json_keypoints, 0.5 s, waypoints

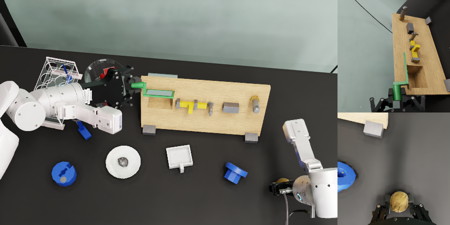R 513 -264 23, 33 10 -94, 28 -96 0, 33. L 656 108 174, 53 -74 -42, -64 -3 -76, 16. Camera 192 -28 1007, 44 6 -90, 13 -99 0
{"right": {"points": [473.3, -275.8, 136.0, 505.9, -238.5, 23.5, 520.6, -289.8, 23.4]}, "left": {"points": [592.1, 196.7, 223.9, 644.0, 107.6, 160.0, 667.2, 108.6, 187.5]}}

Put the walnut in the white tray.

{"right": {"points": [473.1, -269.7, 166.0, 506.6, -235.7, 53.5, 519.4, -280.3, 53.4]}, "left": {"points": [592.9, 197.5, 223.3, 645.5, 107.7, 161.2, 666.6, 108.7, 186.4]}}
